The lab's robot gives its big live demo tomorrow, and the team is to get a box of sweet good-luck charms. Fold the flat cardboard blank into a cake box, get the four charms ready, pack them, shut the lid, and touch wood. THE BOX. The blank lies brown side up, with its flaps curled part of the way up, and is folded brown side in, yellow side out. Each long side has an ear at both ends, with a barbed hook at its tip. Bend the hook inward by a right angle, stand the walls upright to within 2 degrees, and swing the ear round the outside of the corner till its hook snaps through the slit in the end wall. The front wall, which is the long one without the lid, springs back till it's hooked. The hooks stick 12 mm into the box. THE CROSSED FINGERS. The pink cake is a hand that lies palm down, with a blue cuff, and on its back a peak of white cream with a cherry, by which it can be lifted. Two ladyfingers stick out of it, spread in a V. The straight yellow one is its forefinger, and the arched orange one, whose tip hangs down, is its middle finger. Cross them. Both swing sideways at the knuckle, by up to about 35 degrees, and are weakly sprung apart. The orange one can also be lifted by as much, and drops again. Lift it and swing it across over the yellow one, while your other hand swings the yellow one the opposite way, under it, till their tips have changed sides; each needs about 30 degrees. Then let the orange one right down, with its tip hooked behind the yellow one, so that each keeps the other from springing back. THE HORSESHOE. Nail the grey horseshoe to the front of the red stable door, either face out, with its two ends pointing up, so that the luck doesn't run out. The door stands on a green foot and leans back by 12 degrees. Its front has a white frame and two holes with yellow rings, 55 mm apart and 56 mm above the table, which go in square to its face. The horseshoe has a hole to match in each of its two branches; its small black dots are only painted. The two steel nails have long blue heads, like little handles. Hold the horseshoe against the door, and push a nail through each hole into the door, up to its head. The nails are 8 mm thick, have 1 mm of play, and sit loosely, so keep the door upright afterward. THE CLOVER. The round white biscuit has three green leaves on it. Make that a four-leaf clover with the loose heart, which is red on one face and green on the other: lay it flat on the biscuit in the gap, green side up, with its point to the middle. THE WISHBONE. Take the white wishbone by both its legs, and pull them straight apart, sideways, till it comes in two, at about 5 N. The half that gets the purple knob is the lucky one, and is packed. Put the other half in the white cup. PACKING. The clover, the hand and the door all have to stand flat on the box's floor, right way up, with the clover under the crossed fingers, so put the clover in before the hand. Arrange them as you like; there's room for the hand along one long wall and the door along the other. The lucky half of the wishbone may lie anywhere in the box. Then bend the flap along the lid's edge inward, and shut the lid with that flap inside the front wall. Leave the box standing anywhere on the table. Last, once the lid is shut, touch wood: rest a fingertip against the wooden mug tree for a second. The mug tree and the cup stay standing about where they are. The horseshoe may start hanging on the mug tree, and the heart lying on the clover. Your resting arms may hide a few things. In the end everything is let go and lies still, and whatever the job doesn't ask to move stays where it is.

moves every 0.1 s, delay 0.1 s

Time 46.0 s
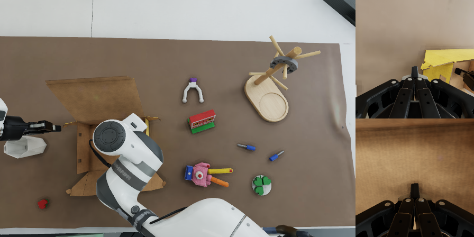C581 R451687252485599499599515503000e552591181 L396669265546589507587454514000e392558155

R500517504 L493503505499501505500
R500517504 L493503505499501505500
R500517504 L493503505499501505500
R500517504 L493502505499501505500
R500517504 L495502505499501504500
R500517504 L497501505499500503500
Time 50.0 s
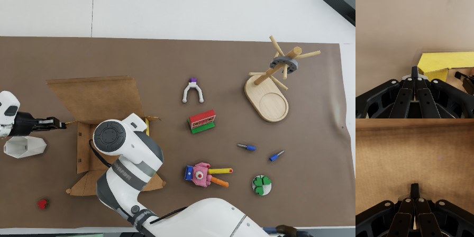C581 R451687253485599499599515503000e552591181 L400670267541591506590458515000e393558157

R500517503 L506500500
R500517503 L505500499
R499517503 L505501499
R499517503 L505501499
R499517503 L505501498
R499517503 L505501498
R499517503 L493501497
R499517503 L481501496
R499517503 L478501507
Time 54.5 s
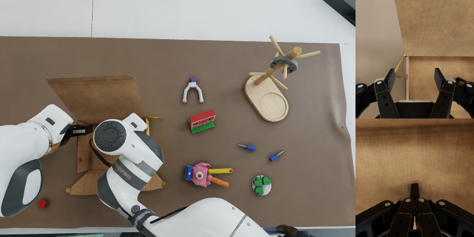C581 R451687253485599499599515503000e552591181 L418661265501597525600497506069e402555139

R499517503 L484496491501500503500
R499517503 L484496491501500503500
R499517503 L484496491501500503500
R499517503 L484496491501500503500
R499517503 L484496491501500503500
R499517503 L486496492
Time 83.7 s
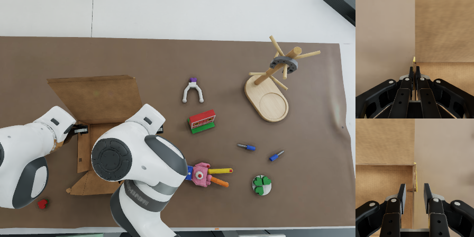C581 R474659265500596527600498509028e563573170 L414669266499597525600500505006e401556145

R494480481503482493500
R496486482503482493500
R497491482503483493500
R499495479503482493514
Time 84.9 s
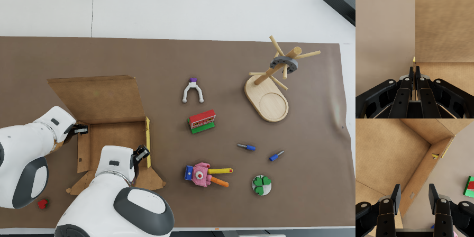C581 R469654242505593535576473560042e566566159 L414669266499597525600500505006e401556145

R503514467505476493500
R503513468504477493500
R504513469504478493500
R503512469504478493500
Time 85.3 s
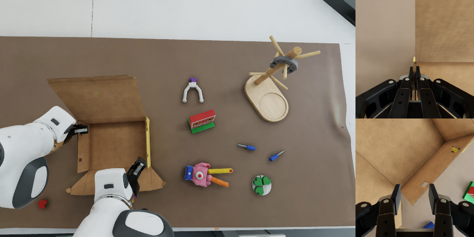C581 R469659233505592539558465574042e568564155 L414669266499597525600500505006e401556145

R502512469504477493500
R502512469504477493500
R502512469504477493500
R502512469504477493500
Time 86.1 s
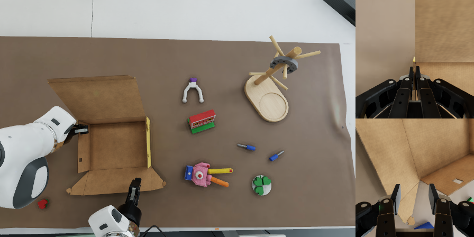C581 R468667215502589547519454587042e570561149 L414669266499597525600500505006e401556145

R503504485502488497500
R502503488502489498500
R501503490502490499500
R501504489502490499500
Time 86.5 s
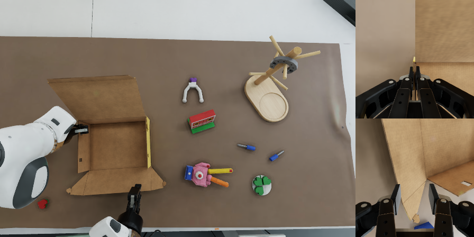C581 R469668210501588548508452587042e571560148 L414669266499597525600500505006e401556145

R501504488501490498500
R501504488501490498500
R500503488501490498500
R500502491501492499500
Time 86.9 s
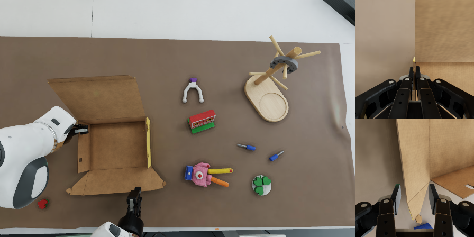C581 R469670207500587549501451587042e571560147 L414669266499597525600500505006e401556145

R501501493501494500500
R501500496501495501500
R501499497501496501500
R501499497501496501500
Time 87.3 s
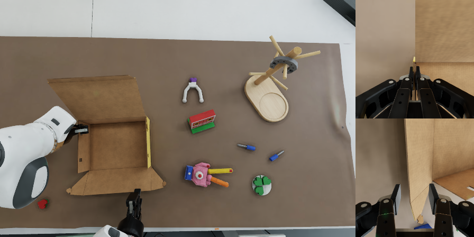C581 R468670206500587549497451587042e571560147 L414669266499597525600500505006e401556145

R501499498501496501500
R501499497501496501500
R501500497501496501500
R501500497500496501500
R501500497500497501500
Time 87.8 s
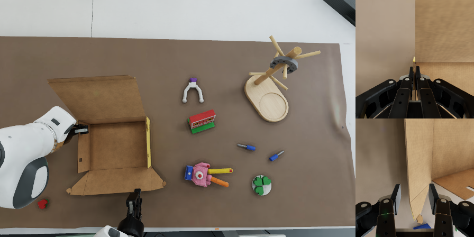C581 R469670206499587550497450587042e571560147 L414669266499597525600500505006e401556145

R501499497500497501500
R501499497500497501500
R501499497500497501500
R501500497500497501500
R501500497500497501500
R501500498500497501500
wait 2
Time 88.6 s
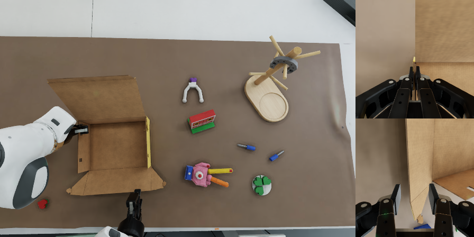C581 R469670206499587549497451587042e572560146 L414669266499597525600500505006e401556145

hold
R501506503
R502512508
R502512509
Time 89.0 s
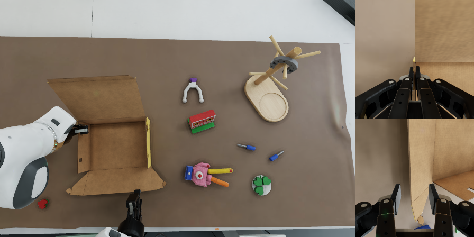C581 R468671205498587550495450587042e572560146 L414669266499597526600500505006e401556145

R501515511
R498516511
R496518510
R495517508
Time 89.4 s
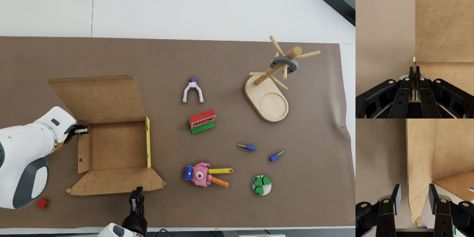C581 R470673208497587550494450586042e572560147 L414669266499597526600500505006e401556145

R494517508
R494516508
R493516509
R493516509
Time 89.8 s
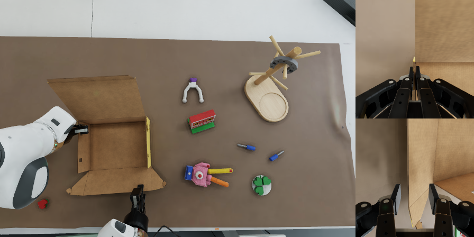C581 R470675209497587550493450586042e571560148 L414669266499597526600500505006e401556145

R493516509
R492514508
R492512506
R492509505
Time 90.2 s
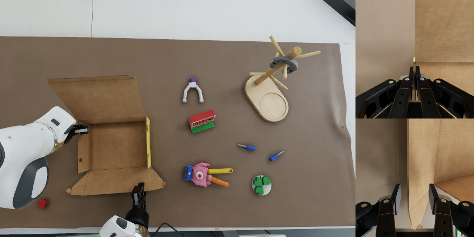C581 R471678210497587550492450586042e570561149 L414669266499597526600500505006e401556145

R491508505500502502500
R491507505500502502500
R492508505500502502500
R492508505500503502500
R492508505500503502500
R492508505500503502500
R492508505500502502500
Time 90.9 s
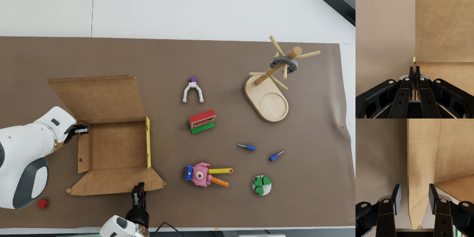C581 R471678210497587550492450586042e570561149 L414669266499597526600500505006e401556145

R492508505
R492508504499502502500
R492508504499503502500
R493508504499503502500
R493508504499503502500
R493508505499503502500
R493508505499503502500
R493508504499503502500
R492508504499503502500
R492508504499503502500
R492508504499503502500
R492508504499503502500
R492508504499503502500
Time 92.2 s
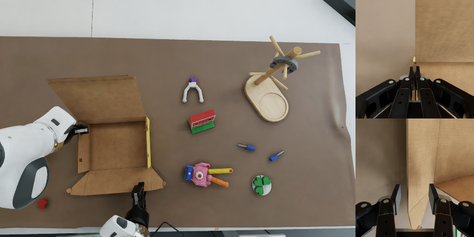C581 R471678210497587550492450586042e570561150 L414669266499597526600500505006e401556145

R492507504
R493505504
R495503503
R497501502
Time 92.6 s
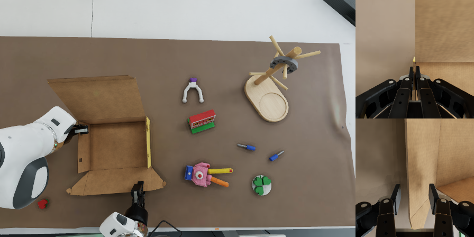C581 R469680211497587549495451587042e568562151 L414669266499597526600500505006e401556145

R498499501
R499498500501499500474
R500498499501499500474
R500499498501499500475
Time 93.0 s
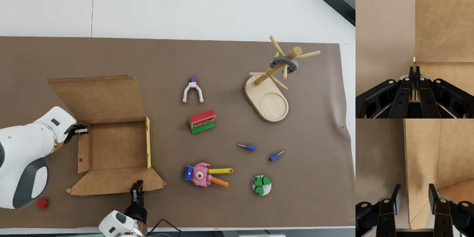C581 R469681211497587549495451587033e567563152 L414669266499597526600500505006e401556144

R500500498501500500491
R501496500495500499500
R501491503489500499500
R501486507484500498494
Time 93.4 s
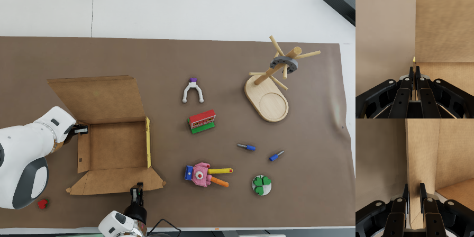C581 R468680212497587548495452587017e568563152 L414669266499597526600500506006e401556144

R501483510481499498494
R501483512481499498493
R502487511480499498495
R502492507479499497500
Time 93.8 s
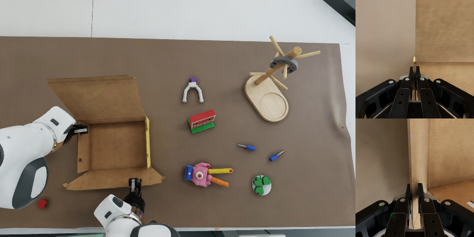C581 R468674217497594534496466594010e569563154 L414669266499597526600500506006e401556144

R500493507479498497500
R499493507479498497500
R497493508478497497500
R496494508479497498491
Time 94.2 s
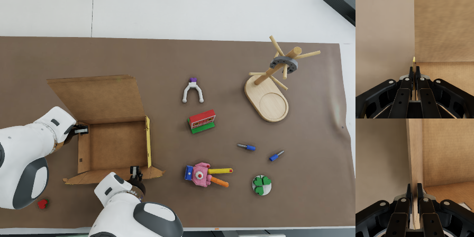C581 R469672222498599517497483599009e569565159 L414669266499597525600500505006e401556144

R494494506480497498491
R494495503483497499491
R495497497484497499500
R494497497486496500500
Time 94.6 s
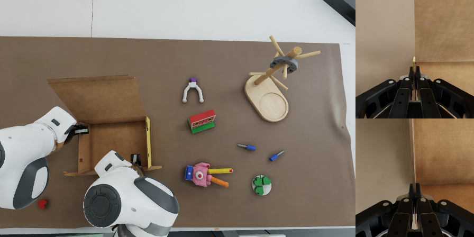C581 R469671227500600502497498600004e567569166 L415669266499597525600500505006e401556144

R494497498486496500500
R494496499486496500497
R493497497488497501496
R492498495490498502496
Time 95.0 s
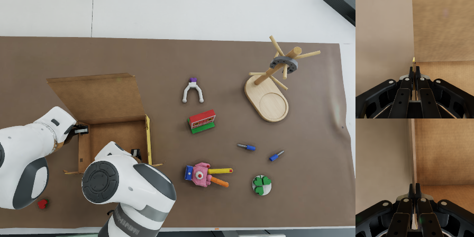C581 R470670229502600493496507600004e565572170 L414669266499597526600500505006e401556144

R491500494492499502496
R491501492498499503496
R492503492504499503495
R492503492504499503496
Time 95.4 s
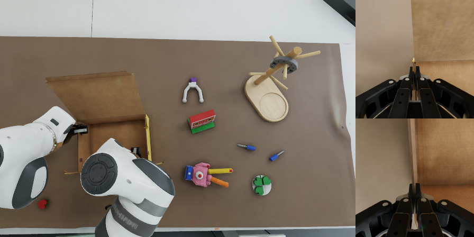C581 R470670230503600491495509600005e565573171 L414669266499597526600500506006e401556144

R492502492503499503495 L502501499
R494501492502499503496 L503501499
R494500492 L503501499
R494500492 L503501499
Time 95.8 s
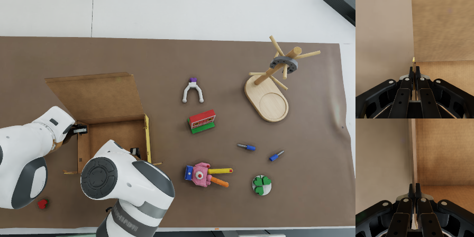C581 R469671229502600493495507600004e565572171 L413669266499597526600500506006e401556144

R494500492 L503501499
R494500492 L503501499
R494500492 L503501499
R495499492 L503501499500500500521
R494499492 L503501499500500500521
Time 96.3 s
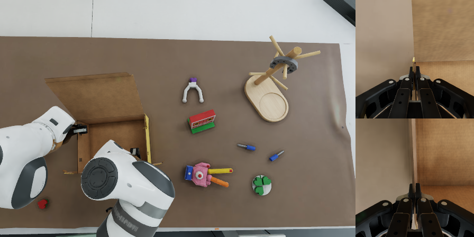C581 R469671229502600493495507600004e565572170 L413669266499597526600500506006e401556144

R495499492 L503501499500500500521
R499501490 L503500501500500500509
R500500489 L502498503
R501499489 L501497503
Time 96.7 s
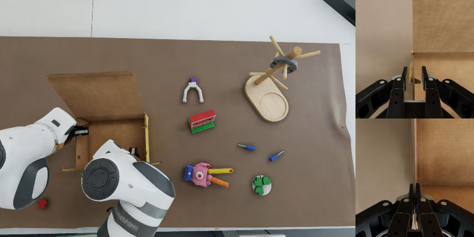C581 R467671230500600495495505600004e565572170 L414670265499597525600500505027e401556144

R501499489 L501497503
R501499489 L501497503
R501499489 L501497503
R501499489 L501497503
R501499489 L500497503
R501499489 L500497503
R501499490 L500497503
R502499492 L500485500
R502498495 L501474497
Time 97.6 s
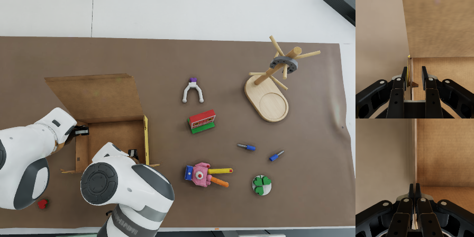C581 R467671228500600495494505600004e565572170 L414670266499597525600500505027e401556144

R502498498 L499462491500500499500
R502498499 L497454486500501498500
R502498500 L493457480499502497500
R502498500 L489463476498502495500
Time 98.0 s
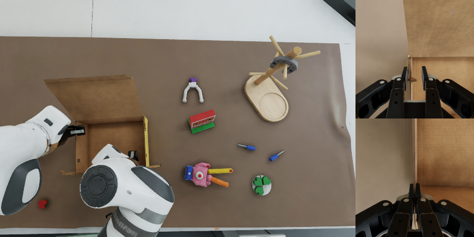C581 R467671228500600495494505600004e565572169 L415662264500597524600499506027e401555139

R502498500 L483474468496503493500
R502498500 L478484462495503492500
R502498500 L479492464495503493500
R502498500 L478497461496503492500
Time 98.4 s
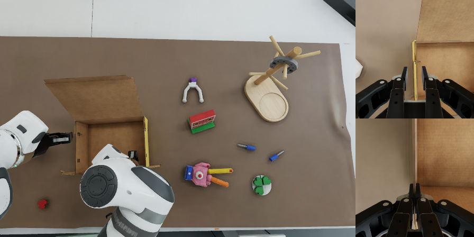C581 R467671228500600495494505600004e565571169 L411653256507598519600492504027e401555129

R502498500 L479499458495503492500
R501498500 L477500454495503491500
L481500461496503492500
L481502460497503492472
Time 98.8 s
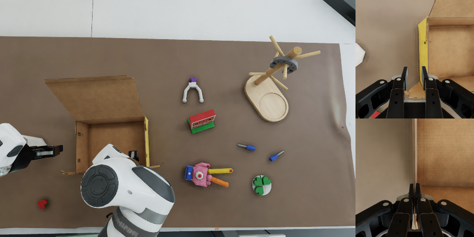C581 R467671228500600495494505600004e565571169 L404653245516598512599484502027e399556122

L481506459496503491472
L484507464497502492474
L485513468497502492491
L486518472497502492500
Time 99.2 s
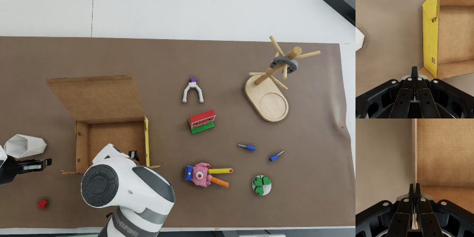C581 R467671228500600495494505600004e565571169 L399654235524597506597475501000e398557117

L489524477496502493500
L492526482497502494500
L494525487498501495500
L495522492498501496500
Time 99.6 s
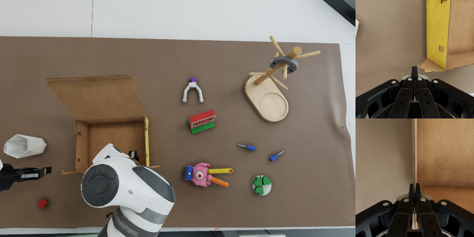C581 R467671228500600494494505600004e565571169 L397660228531595502595469500000e396557116

L497520497
L497519501
L498518504
L498517505
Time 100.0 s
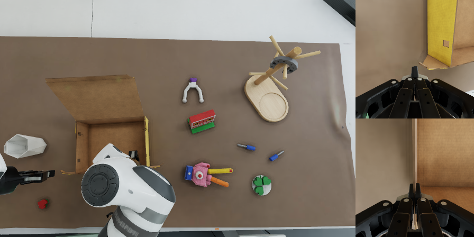C581 R468671228500600494494506600004e565571169 L397664225534594499594466500000e396557116

L499517505
L500517505
L499515505
L498512505
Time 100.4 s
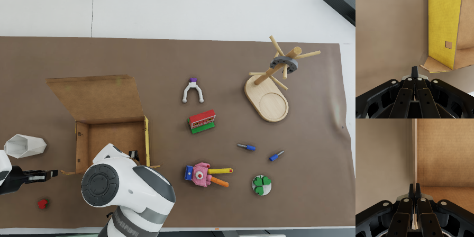C581 R468671228500600494494506600004e565571169 L398667225535594499594465500000e396556118

L496510505
L496509505
L496508505
L496508505
L496508505
L496508505
L496508505
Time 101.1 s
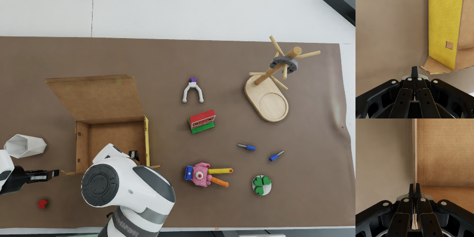C581 R468671228500600494494506600004e565571169 L398668226534594499594466500000e395556118

L496507504
L497505502
L498503501
hold
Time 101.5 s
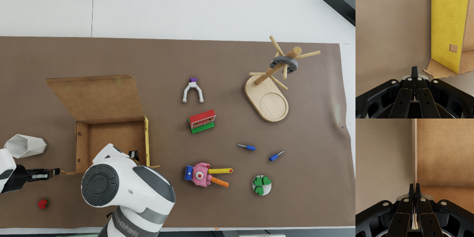C581 R468671228500600494494506600004e565571169 L398669226534594500594466500000e395556120

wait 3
L503499500500501500500
L507499500500503499500
L510499500500503499500
L512500499
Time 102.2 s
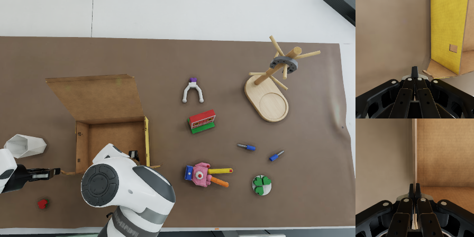C581 R468670228500600494494506600004e565571169 L398670227534594500594466498000e395556120

L511500499
L512500498
L512500498
L512500498
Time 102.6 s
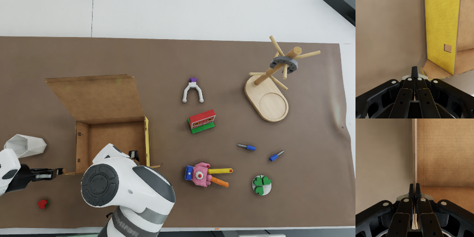C581 R468670228500600494494506600004e565571169 L401670227535594499594465497000e395556120

L509499498
L506499499
L505499498
L505499498
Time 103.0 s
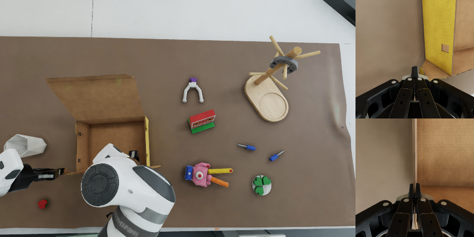C581 R468670228500600494494506600004e565571169 L402670227535594499594465496000e395556120

L505499498
L505499498
L505499498
L505499498
L505498498
L505498498
R498501500 L493498498
R497501500 L481498497
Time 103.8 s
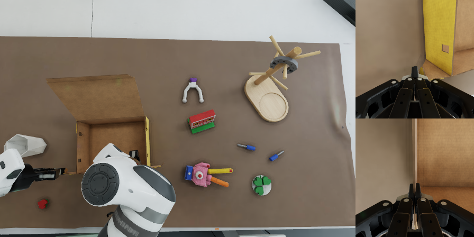C581 R468671228500600494494506600004e565571169 L402670227535594499594465496000e395556120

R497501500 L479498486
R498501500 L478498474
R499502501 L489496469
R500502502 L501493468
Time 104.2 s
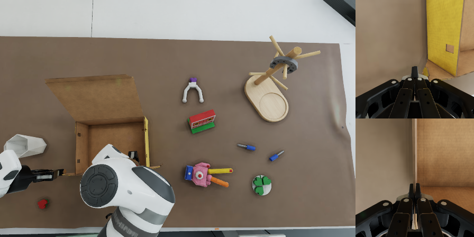C581 R468670227500600494493506600004e565571169 L401671225536593499593464499000e395556119

R500502502 L510490478501502502500
R500502502 L516489488501502502500
R500502502 L511490502
R500502502 L506492512
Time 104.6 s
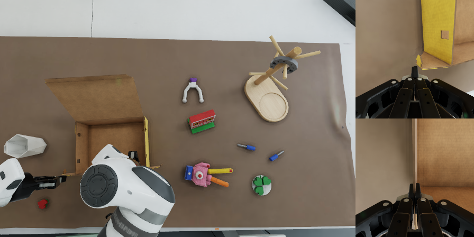C581 R468670227500600494493506600004e565571169 L404670220535594499594465497000e396557113

R501502502 L501494520
R501502501 L498495527
R501502501 L500497531
R501502500 L503499533
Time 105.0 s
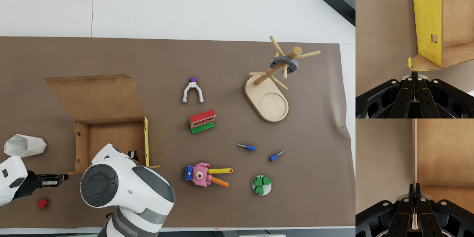C581 R467670228499600494493506600004e565571169 L406668223535594500594465496000e396557114

R501502499 L508500533
R501502499 L512500531
R501502498 L509500524
R501501498 L504499518
